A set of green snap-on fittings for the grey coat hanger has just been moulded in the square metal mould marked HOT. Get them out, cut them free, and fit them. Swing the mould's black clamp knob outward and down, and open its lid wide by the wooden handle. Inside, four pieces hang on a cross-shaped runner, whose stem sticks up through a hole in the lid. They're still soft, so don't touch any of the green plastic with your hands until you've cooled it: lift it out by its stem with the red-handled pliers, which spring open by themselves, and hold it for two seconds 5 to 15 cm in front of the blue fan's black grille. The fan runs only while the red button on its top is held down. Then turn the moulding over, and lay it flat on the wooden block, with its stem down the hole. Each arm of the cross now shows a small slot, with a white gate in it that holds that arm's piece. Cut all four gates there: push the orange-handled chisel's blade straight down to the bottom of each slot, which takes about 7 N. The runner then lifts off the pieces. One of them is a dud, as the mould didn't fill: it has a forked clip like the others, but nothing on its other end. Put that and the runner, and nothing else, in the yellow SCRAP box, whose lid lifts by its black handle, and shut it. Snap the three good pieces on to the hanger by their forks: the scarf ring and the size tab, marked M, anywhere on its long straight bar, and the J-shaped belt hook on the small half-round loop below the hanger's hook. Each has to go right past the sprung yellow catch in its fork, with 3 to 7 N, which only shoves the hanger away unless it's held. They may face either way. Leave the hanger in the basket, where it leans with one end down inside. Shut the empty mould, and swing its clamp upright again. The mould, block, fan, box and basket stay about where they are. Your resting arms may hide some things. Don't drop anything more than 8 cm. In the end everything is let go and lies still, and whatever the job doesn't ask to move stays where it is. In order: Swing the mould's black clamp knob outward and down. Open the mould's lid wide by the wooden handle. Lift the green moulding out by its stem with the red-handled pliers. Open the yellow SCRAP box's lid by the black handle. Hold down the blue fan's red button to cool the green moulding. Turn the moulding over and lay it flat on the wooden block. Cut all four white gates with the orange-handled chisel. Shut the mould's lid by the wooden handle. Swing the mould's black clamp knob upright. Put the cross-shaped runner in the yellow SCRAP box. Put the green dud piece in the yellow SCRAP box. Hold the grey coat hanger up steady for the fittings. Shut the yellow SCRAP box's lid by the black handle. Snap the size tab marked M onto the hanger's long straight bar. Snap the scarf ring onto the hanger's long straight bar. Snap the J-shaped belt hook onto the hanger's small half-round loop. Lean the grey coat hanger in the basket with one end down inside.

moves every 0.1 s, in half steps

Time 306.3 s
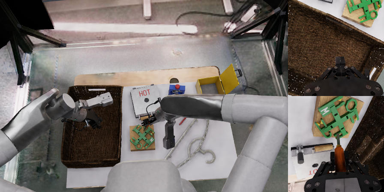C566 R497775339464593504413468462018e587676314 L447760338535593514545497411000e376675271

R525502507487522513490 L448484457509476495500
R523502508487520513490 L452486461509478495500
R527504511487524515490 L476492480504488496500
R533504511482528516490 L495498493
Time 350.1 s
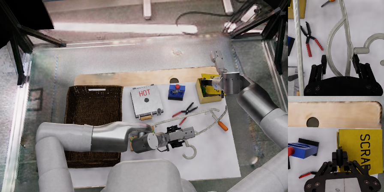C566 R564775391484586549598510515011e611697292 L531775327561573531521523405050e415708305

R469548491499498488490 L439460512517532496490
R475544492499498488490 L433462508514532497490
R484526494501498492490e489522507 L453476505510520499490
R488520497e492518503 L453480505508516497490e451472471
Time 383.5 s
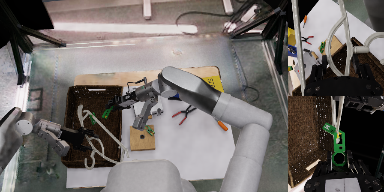C566 R459739343417554487445416497029e583701314 L444752312585551485456551426048e370687252

R495510471492510499490
R495508471492508499490
R492506477
R490506477
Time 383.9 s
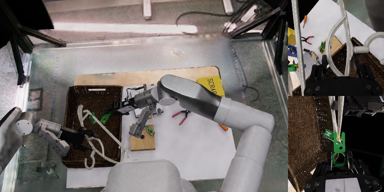C566 R458740339417554489445417503029e585702313 L444752312585551485456551426048e370687252

R490504481
R490504483
R491502485
R492502483
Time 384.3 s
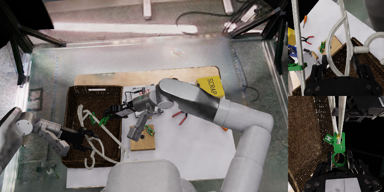C566 R456741336417555489445417503029e585703313 L444752312585551485456551426048e370687252

R491502485
R490502483
R491502485
R493500489
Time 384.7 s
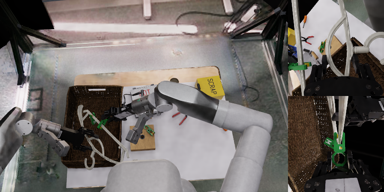C566 R455742333417555489445417503029e585704313 L444752312585551485456551426048e370687252

R496500496
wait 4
R498498500500500502519
R500500500500500502519
R500500500500500500515
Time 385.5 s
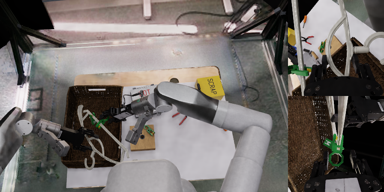C566 R455742333416554489446416503044e585704313 L444752312585551485456551426048e370687252

hold
hold
hold
hold
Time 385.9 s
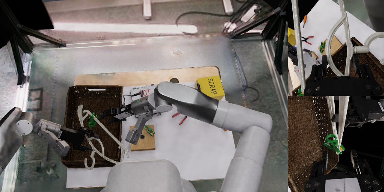C566 R455742333417554489445416503045e585704313 L444752312585551485456551426048e370687252

hold
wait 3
R511494509
R521488516
R536488540502500498500
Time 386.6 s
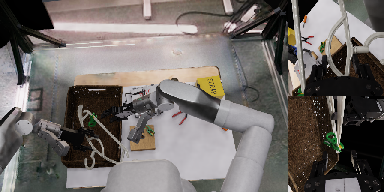C566 R456741334417554488445416503045e586703313 L444752312585551485456551426048e370687252

R545490557502498496500
R534494547
R532520527509494487500
R539546510514482477500
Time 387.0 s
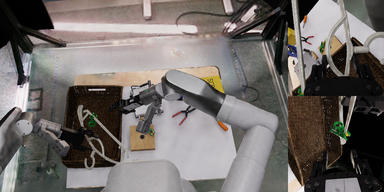C566 R465742341421560486440420496045e587700313 L444752312585551485456551426048e370687252

R539556508515480473500
R538558504515482473500
R536558500515480473500
R536558498515480473500
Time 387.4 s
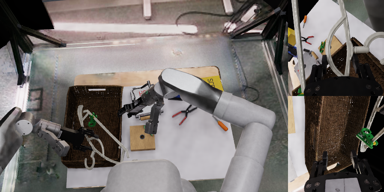C566 R473754341437576483427435478045e584698315 L444752312585551485456551426048e370687252

R534558499515480473500
R536558500515480473500
R536558500515480473500e481506506
R536558498514480475500e481506506
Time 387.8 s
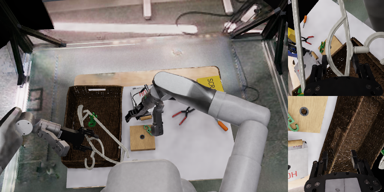C566 R480765341454587484421451462045e580697317 L444752312585551485456551426048e370687252

R533558495514480475500
R537560496515478473500
R537558496515478473500
R536558498515480473500
